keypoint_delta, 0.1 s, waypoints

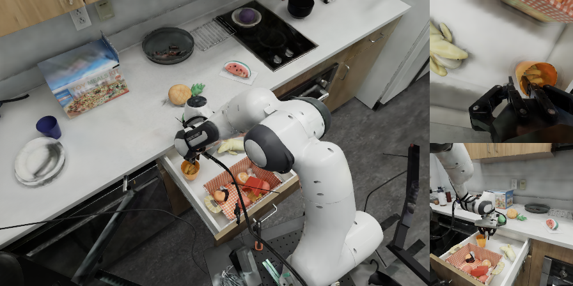R -84 1127 644, -7 99 -9, -52 -11 -85, 26. Camera 1239, 0 84 54, 100 0 0

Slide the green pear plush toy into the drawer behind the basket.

R503500497499499494504499501
